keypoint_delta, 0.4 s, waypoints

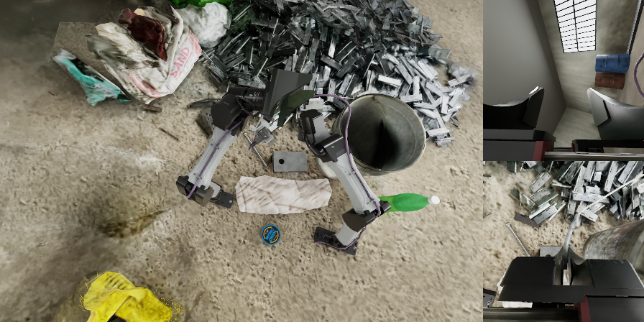R 278 787 352, 8 66 74, 99 -14 1, 7. L 164 419 288, 89 -36 -29, 42 89 19, 87. Camera 1058, 2 97 26, 100 -2 0

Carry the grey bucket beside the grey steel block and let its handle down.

R516575486577517466559503470 L500499499500501501500500502
